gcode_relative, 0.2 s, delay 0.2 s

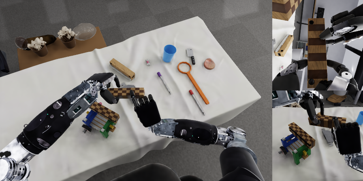R 384 -107 178, 100 9 2, -4 16 99, 37, tips 28 11 145, 17 70 142, 2 26 75, -14 30 76, -32 34 79. L 413 -60 184, -12 -47 -88, 90 -42 10, 38, tips -15 17 142, -6 79 137, 6 33 70, 22 35 69, 39 39 69. Camera 125 -7 764, 41 -18 -89, -39 -92 1

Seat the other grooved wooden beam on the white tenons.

T1 G91 G1 X0.0 Y0.0 Z0.0 A0.0 B0.0 C0.0 S0.0
T2 G91 G1 X0.4 Y-0.5 Z0.4 A0.0 B0.0 C0.0 S0.0
T2 M100 (thumb) 0.0 2.5 -0.5
T2 M100 (index) 0.1 -2.1 -0.4
